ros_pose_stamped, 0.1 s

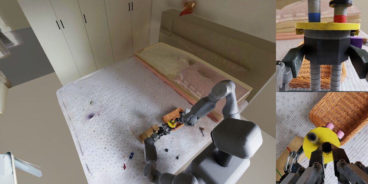R 451 -233 262, 47 -14 -87, -64 -74 -22, 16. L 481 -205 165, 6 -100 -1, -99 -5 -13, 64. Camera 41 520 1495, 56 -40 -73, -58 -81 0
right_pose: {position: {x: 0.4512, y: -0.2328, z: 0.2617}, orientation: {x: -0.898, y: 0.362, z: -0.251, w: 0.023}}
right_gripper: {position: 0.0158}
left_pose: {position: {x: 0.4806, y: -0.2054, z: 0.1654}, orientation: {x: 0.482, y: -0.521, z: 0.543, w: 0.449}}
left_gripper: {position: 0.0640}

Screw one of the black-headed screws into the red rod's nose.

right_pose: {position: {x: 0.4511, y: -0.2319, z: 0.2593}, orientation: {x: -0.898, y: 0.361, z: -0.250, w: 0.024}}
right_gripper: {position: 0.0000}
left_pose: {position: {x: 0.4806, y: -0.2054, z: 0.1653}, orientation: {x: 0.481, y: -0.520, z: 0.544, w: 0.450}}
left_gripper: {position: 0.0445}
